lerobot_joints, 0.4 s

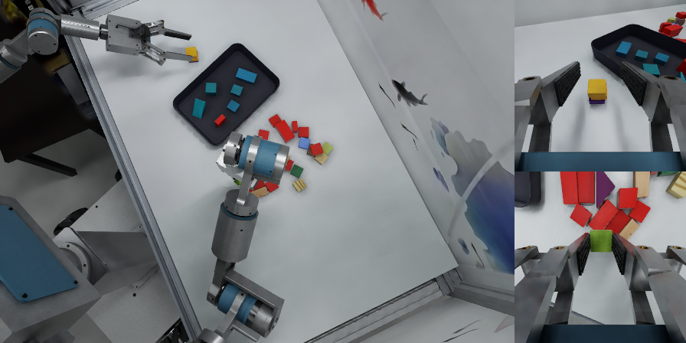R joints 152 -97 -113 -65 21 124 16, 451 -133 92, 0 0 -100, 23 -97 0, 28. L joints -91 -78 103 -107 -39 51 29, 609 241 80, 66 -57 -50, -65 -76 0, 55. Camera 379 -265 1096, 11 12 -99, 70 -71 0
{"right_j1.pos": 151.5, "right_j2.pos": -96.7, "right_j3.pos": -113.3, "right_j4.pos": -65.3, "right_j5.pos": 21.0, "right_j6.pos": 123.9, "right_j7.pos": 15.9, "right_grip.pos": 31, "left_j1.pos": -91.5, "left_j2.pos": -78.0, "left_j3.pos": 103.2, "left_j4.pos": -107.3, "left_j5.pos": -39.1, "left_j6.pos": 51.1, "left_j7.pos": 29.4, "left_grip.pos": 58}

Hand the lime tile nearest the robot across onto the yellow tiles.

{"right_j1.pos": 153.3, "right_j2.pos": -97.4, "right_j3.pos": -112.1, "right_j4.pos": -62.4, "right_j5.pos": 19.8, "right_j6.pos": 123.4, "right_j7.pos": 17.6, "right_grip.pos": 0, "left_j1.pos": -91.3, "left_j2.pos": -78.3, "left_j3.pos": 103.4, "left_j4.pos": -107.4, "left_j5.pos": -38.6, "left_j6.pos": 51.1, "left_j7.pos": 29.2, "left_grip.pos": 60}
